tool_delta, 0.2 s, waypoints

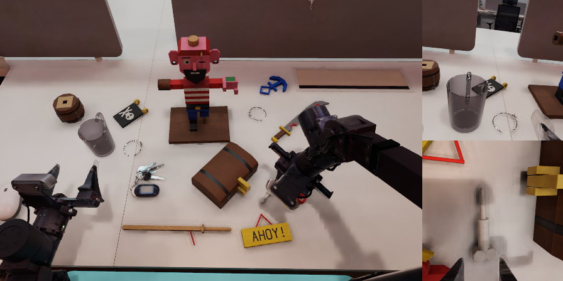R 172 628 283, -32 95 2, -72 -26 64, 25. L -304 543 274, 9 6 99, 98 -16 -8, 88. Camera 690, -1 84 54, 100 1 0

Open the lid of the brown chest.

R502501500499501503501
